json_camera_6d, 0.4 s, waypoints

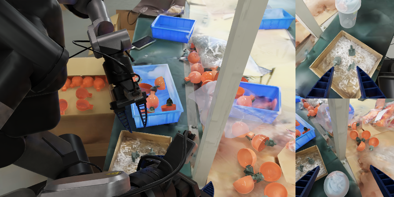R 90 170 581, 51 1 86, 78 41 -46, 102. L -35 90 824, 30 95 6, -89 30 -34, 44. Camera 774, 0 -74 -67
{"right": {"position": [0.090, 0.170, 0.581], "rotation": [0.363, -0.910, -0.201, 0.783, 0.415, -0.464], "gripper": 0.102}, "left": {"position": [-0.035, 0.090, 0.824], "rotation": [0.346, -0.046, -0.937, -0.889, 0.304, -0.343], "gripper": 0.044}}

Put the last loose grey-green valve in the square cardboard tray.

{"done": true}
